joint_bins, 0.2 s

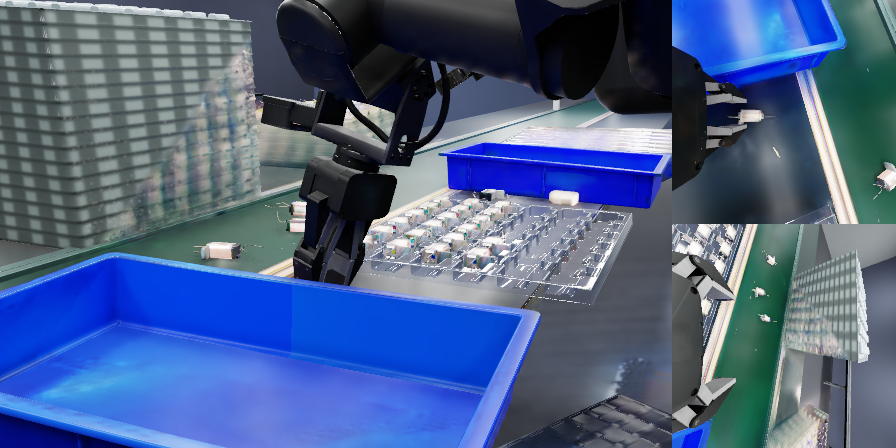R joints 22 -12 -28 -152 -1 71 41, 361 -330 214, 79 21 -57, 25 -97 0, 107. L joints 26 42 18 -132 80 89 44, 236 349 52, 25 8 -96, -23 -96 -14, 36. Camera -95 973 264, 44 -87 -21, -89 -45 0

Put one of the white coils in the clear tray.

128 128 128 128 128 128 128 255 129 128 129 128 128 128 127 83
